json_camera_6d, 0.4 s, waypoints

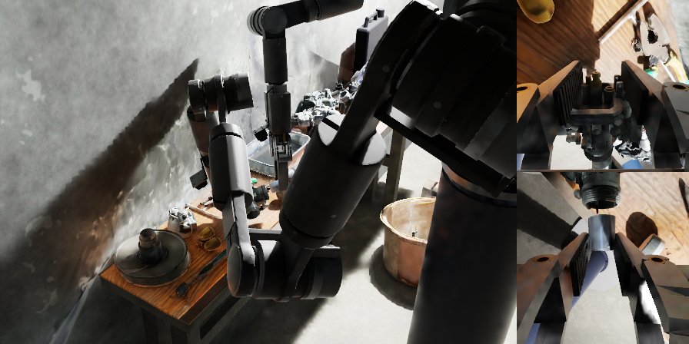R 50 21 1233, 6 97 24, -17 -23 96, 22. L -69 68 1227, 10 57 81, -31 -76 57, 37. Camera 774, 0 -84 -55
{"right": {"position": [0.050, 0.021, 1.233], "rotation": [-0.983, 0.100, -0.151, -0.170, -0.225, 0.959], "gripper": 0.022}, "left": {"position": [-0.069, 0.068, 1.227], "rotation": [-0.944, 0.313, -0.105, -0.315, -0.756, 0.574], "gripper": 0.037}}

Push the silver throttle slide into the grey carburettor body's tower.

{"right": {"position": [0.051, 0.025, 1.234], "rotation": [-0.985, 0.096, -0.143, -0.162, -0.235, 0.958], "gripper": 0.016}, "left": {"position": [-0.068, 0.068, 1.227], "rotation": [-0.947, 0.304, -0.107, -0.308, -0.754, 0.580], "gripper": 0.000}}
